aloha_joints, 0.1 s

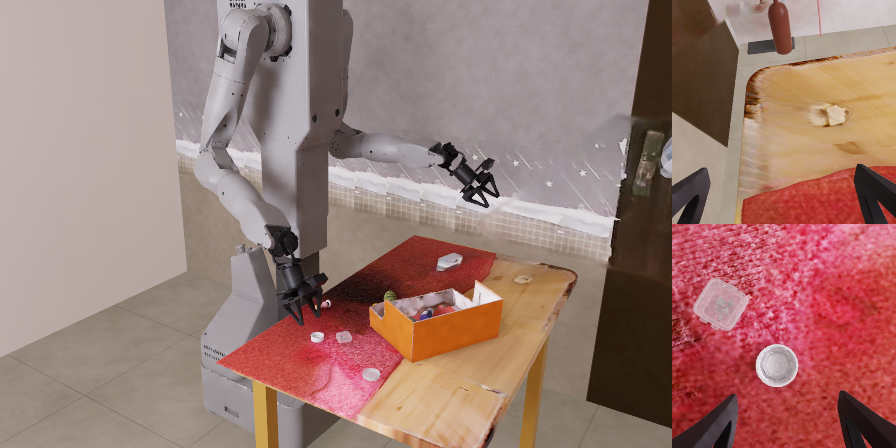R joints 15 -11 -18 86 2 -45 18, 430 -462 61, 48 -6 -87, -11 -99 1, 62. L joints -6 8 1 -98 1 40 -1, 596 297 228, 78 10 -61, 2 -99 -14, 89. Torso joints -112. Base. Head 0 66. Camera 1400 -1641 884, -56 75 -34, 80 60 0
[-0.103, 0.137, 0.020, -1.707, 0.010, 0.703, -0.020, 0.99, 0.256, -0.189, -0.319, 1.499, 0.028, -0.777, 0.312, 0.69, -0.112, 0.000, 0.000, 0.000, 0.000, 1.156]

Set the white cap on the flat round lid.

[-0.103, 0.137, 0.020, -1.707, 0.010, 0.703, -0.020, 0.99, 0.254, -0.188, -0.319, 1.494, 0.026, -0.772, 0.310, 0.70, -0.112, 0.000, 0.000, 0.000, 0.000, 1.156]
